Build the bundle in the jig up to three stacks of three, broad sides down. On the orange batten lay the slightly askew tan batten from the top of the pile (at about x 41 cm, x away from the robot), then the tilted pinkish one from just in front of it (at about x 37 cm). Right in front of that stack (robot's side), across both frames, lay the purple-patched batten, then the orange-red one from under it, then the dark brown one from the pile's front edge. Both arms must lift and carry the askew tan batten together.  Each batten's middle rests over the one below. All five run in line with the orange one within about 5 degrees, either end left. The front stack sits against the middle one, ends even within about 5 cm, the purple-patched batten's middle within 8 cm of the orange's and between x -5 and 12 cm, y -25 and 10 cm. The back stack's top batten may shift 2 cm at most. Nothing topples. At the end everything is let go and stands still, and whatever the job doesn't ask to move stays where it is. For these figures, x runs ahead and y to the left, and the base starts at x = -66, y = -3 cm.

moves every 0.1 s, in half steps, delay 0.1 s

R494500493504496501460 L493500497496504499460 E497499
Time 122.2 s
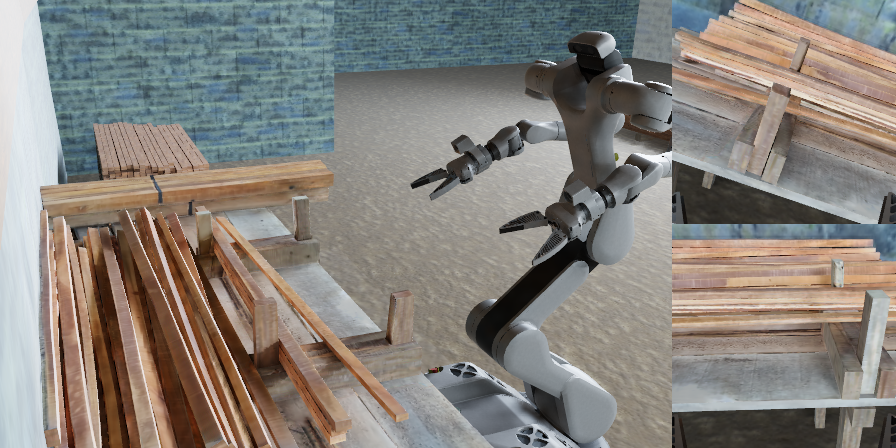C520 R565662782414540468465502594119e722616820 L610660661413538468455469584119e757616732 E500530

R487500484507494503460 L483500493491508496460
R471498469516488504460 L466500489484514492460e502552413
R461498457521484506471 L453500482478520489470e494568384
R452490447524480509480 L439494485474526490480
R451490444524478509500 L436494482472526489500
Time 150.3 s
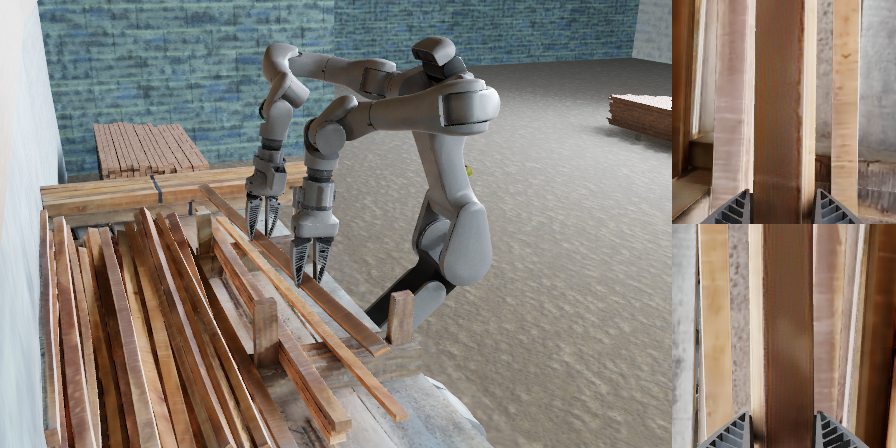C520 R448670700484598491410482460036e459573780 L483667620488599496590512541037e560549592 E500530

R508504501e500478494 L511510504e501492503
R509504499e501474496 L512510503e501490503
R501496496 L504502501
R501498498 L506504502
R504502501 L509508506
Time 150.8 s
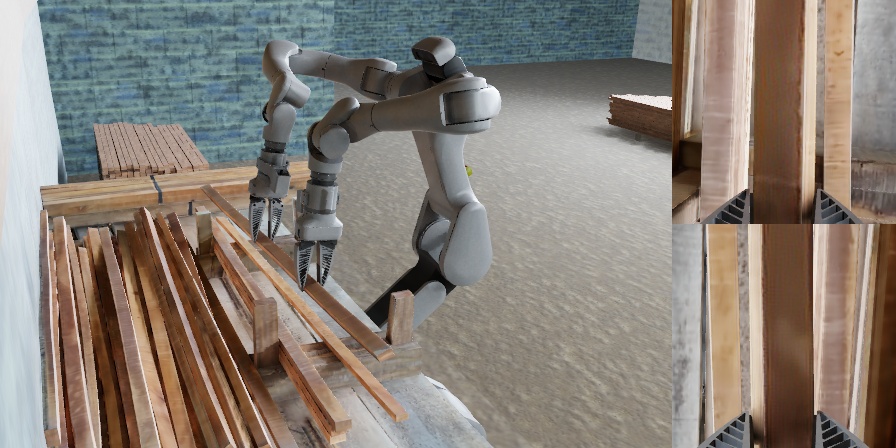C520 R450671701484598493410482460036e459571779 L486669621488599495590513541036e560548593 E500530

Re503476503 L507506503
Re504474501 L506504502
R496490494
R496492494
R498496495
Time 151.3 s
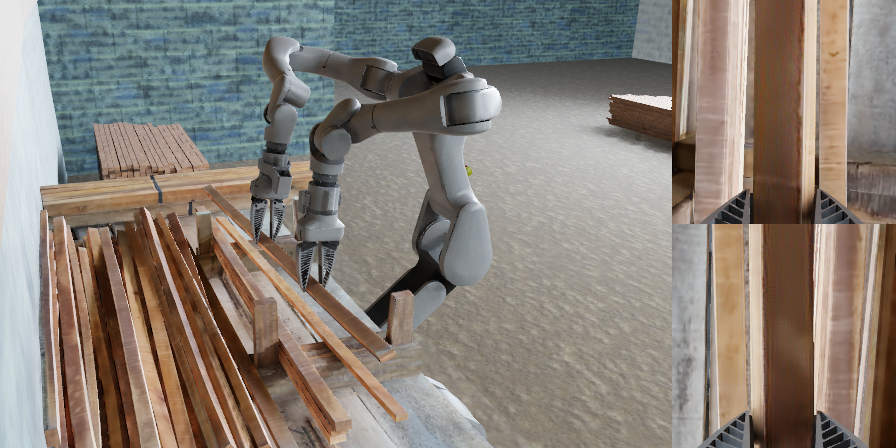C520 R451672702484598493410483460036e459568779 L486669621489599496590512541036e561549592 E500530

R498496495
R498496495
R499496497
R499496497
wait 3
R506508500499500502490 L507510503
R512516503499500504490 L513518505501500503490
R527536513500500504490 L527538513502502505490
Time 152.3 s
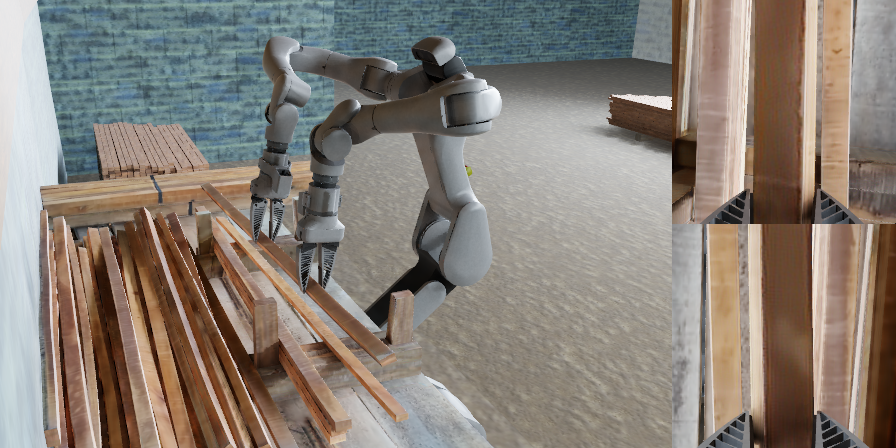C520 R451672701482598492410481460036e459569779 L487670621488599495590513542036e561550592 E500530

R536550518502500507490e497524490 L536554518502502507490
R540560520502500507490e498520489 L539564522502500507490
R532556512502498507490 L534562518500500506490
R525540508 L526542510e510514497
R519540507 L518538509501502503490e498504499
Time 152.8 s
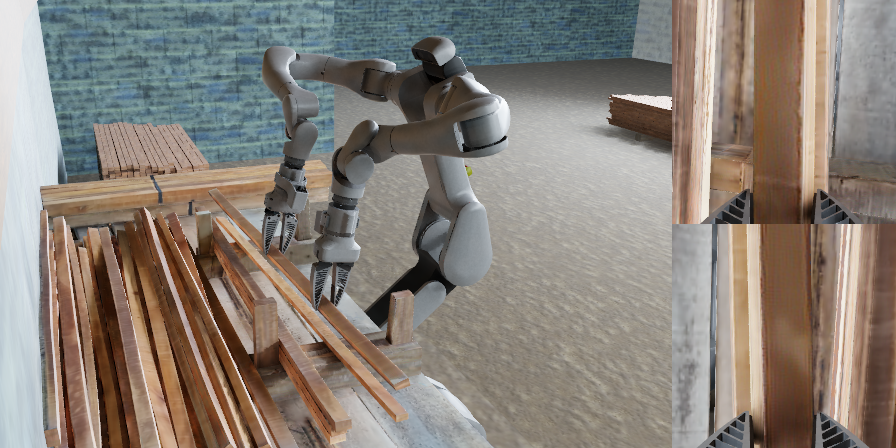C520 R458682703476597492412475460036e458575776 L494684623482598495589518542036e566558589 E500530

R510544508502500501490e499492491 L503534508
R505544509e500482489 L499532508
R503518503 L499520504
R501516503 L499518504
R500522504e499480491 L496518505
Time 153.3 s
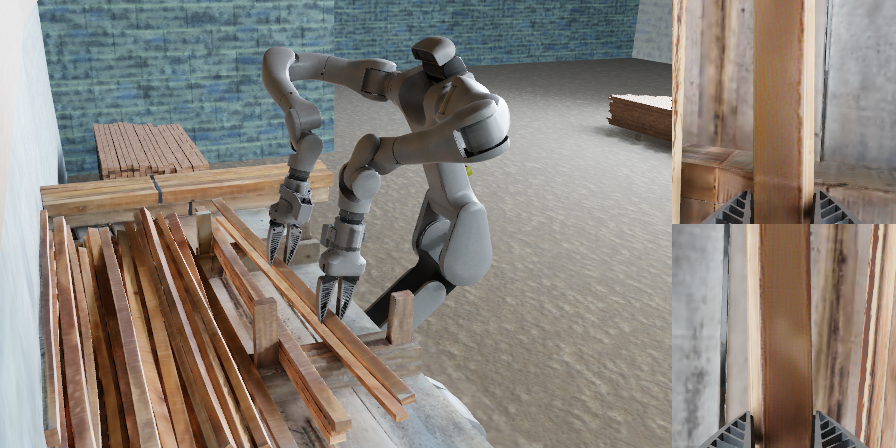C520 R459690704476597492412474460035e458575774 L496692624481598495589520541036e565560589 E500530

R500524506e500474489 L498520506e479490505
R495512502 L494512504e481484505
R495510502 L491504501
R496514505 L492506503
R498516506e500482489 L496510505
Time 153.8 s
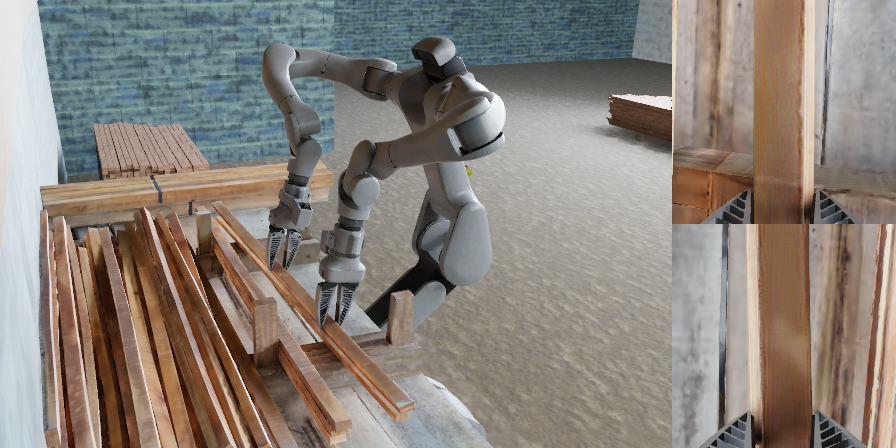C520 R459694703476597492412474460034e458572772 L495695624481598495589519541036e562559590 E500530

R498516506e501476487 L498510506
R497508503 L494508504e483486506
R498508506 L496508505e480484507
R498508506500500500514 L492498503499500502514
R500506506500500500513 L496498505502500501512
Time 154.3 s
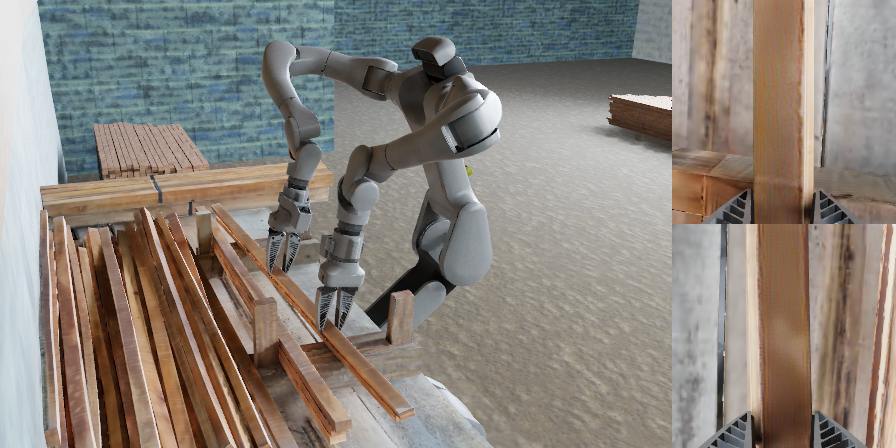C520 R459696703476597491412474460034e458570771 L495697624481598495589519541035e559558590 E500530

R504506506502500501512e501494496 L498498506502502501511
R506506511e500494494 L495498502
R506506513 L492496499
R502504511 L496498500
R501504509
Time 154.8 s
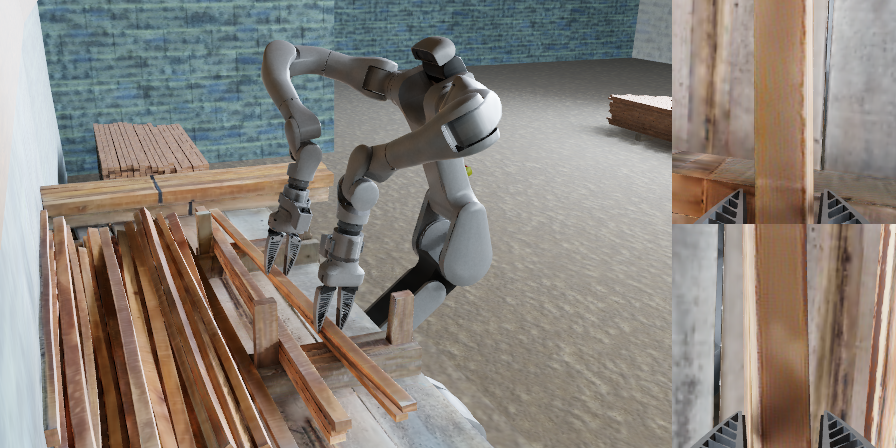C520 R459696703475596491412474460045e458570770 L495697624481598496589519541045e559558590 E500530

R500502504
hold
hold
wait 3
R502492501 L502492501
R504484501 L504484501
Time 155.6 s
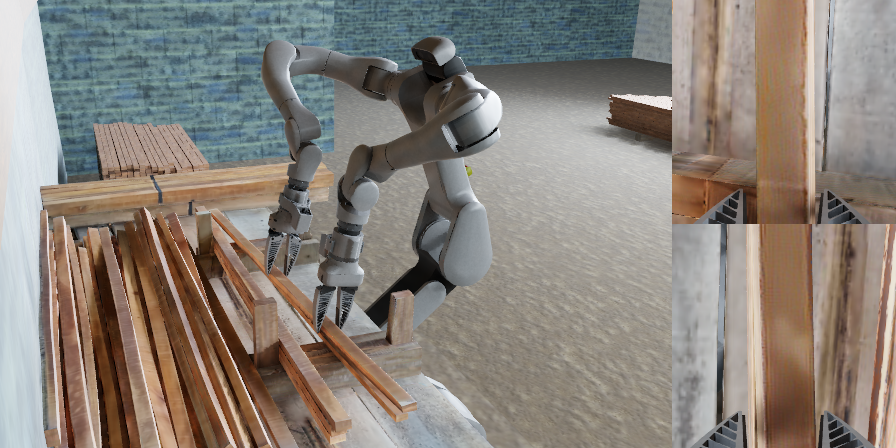C520 R459696704475597492412474460045e458569771 L495697624481598496589519541045e559558590 E500530

R503466503 L500466504
R502452505 L500452506499500502500
R485442518497500503500 L483442517497500507500
R467438530496500505500 L466438526495498513500e485466511
R436446537494500509493e524452572 L445454532492500516500e452470518
